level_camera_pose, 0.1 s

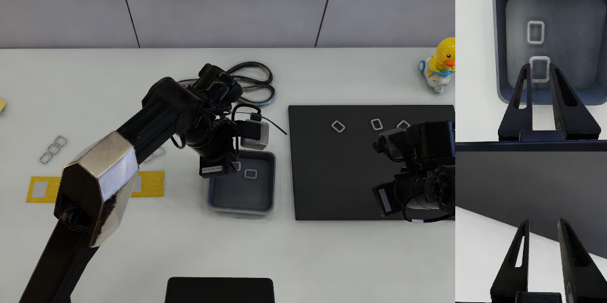R 284 783 285, -12 94 31, 94 1 33, 27. L 7 800 350, 41 91 -3, -6 -1 -100, 18. Camera 855, 0 91 42, 100 0 0
R571696321488594531594501533027 L502700338541591497494499400018

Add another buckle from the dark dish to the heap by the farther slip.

R571696321488594531594501533026 L492698339542591502506499400000
